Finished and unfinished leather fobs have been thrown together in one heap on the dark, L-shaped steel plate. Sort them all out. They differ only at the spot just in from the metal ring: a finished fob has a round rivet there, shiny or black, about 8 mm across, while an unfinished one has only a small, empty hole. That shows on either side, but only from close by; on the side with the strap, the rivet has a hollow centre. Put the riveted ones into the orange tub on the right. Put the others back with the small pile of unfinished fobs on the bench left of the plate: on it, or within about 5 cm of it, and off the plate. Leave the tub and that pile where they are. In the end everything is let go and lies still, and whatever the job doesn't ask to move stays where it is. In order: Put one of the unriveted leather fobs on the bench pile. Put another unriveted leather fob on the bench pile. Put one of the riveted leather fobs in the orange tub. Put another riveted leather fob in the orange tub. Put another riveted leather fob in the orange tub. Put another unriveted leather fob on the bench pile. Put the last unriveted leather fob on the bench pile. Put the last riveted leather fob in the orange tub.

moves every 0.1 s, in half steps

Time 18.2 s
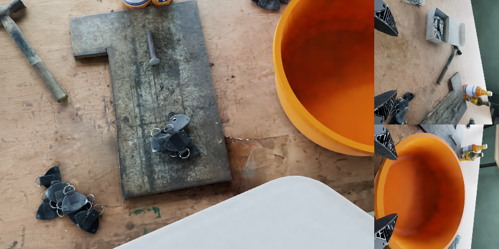C572 R606666300457558569586503551093e591646187 L389665264518560578597501476092e439645161

R490492503501492494500 L506500501499508504500
R479482505499482490500 L510500501499514508500
R446470515499462478500 L520502503494530515500
R423464522500446466500e600456523 L530504504493544523500e442458468
R391472532501432460500e619446549 L535506507492554529500e427448469
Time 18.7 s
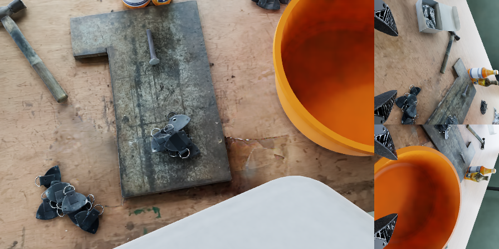C572 R595660304450567556567489574093e605640193 L394665266528565571587513453092e432641158

R374488536497428457500 L540510501488558533500
R363502543497428457500 L542508503488560533500
R363506545499430458500 L542506505490562533500
R363508545499430460500 L538510505490562533500
R372506542501434464500 L538512505490560533500
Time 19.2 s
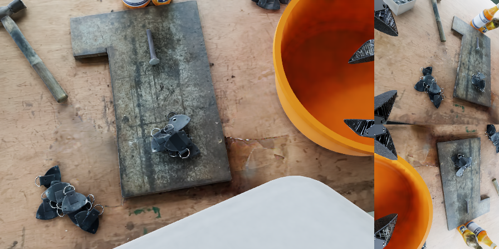C572 R561660315453585524505476597093e629623226 L404666267538580546544528415092e414630158

R426504529501460474500 L522508503493536519500
R443504523501470480500 L524510503493536519500e446458515
R443504523501470480500 L514508500496526514500e459462507
R413500537502452470500e426522640 L522510501493538519500
R381510545501434462500e382538662 L536518505492550527495
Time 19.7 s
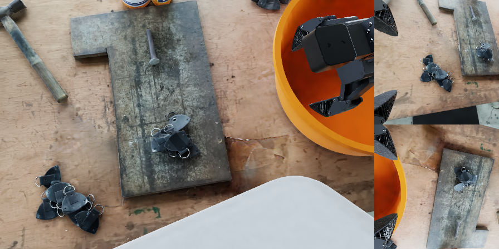C572 R545663321468594509467480592093e624615257 L409668268535589530510529405092e401621164

R357520548502422456500e349524674 L551524509492562533500
R368552538501432458487e355508639 L563534510490564533489
R388580522502448468487 L567540513490562533491e420430591
R427600503499462474479 L567548511490564533487e422416609
R440598492499468480485 L564554506490564533490
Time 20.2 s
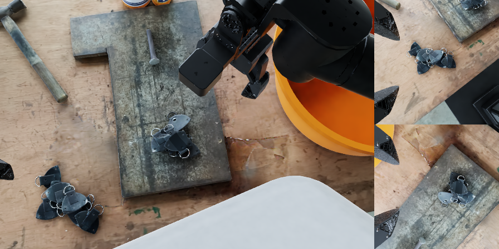C572 R517680326494600500423496564076e595620283 L424678272517598509452516414078e383605186

R462572495500480486487e452492526 L556552505490558531488
R476548497499486490493e469482522 L550548502490554531492
R493516505501494494500 L531536496491540523493
R498504502 L517526490492530517500
L509516493495514507500
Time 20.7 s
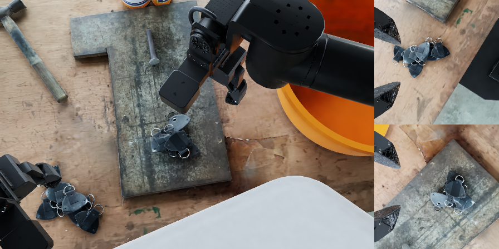C572 R513688325500600499418500558067e588619286 L433686273501600500424501435067e379577220

Re503488506 L502504498
Re503488506
hold
hold
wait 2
R507486495500498500500
